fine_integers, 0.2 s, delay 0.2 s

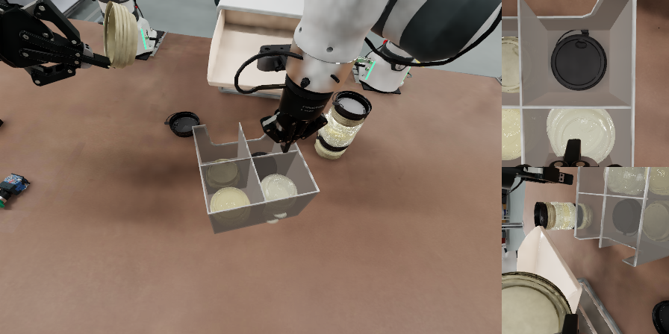R 585 -250 330, -44 74 -50, 26 -43 -87, 1. L 596 81 195, -6 -3 -100, -35 94 -1, 1. Camera 932 5 567, -59 2 -81, -9 99 9
58500,-24993,32962,-20366,-5604,3217,58,59614,8062,19516,5438,-30241,314,58

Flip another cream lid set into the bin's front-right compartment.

58500,-24993,32962,-20346,-5624,3231,0,57542,1699,26075,6368,-30862,4344,4294
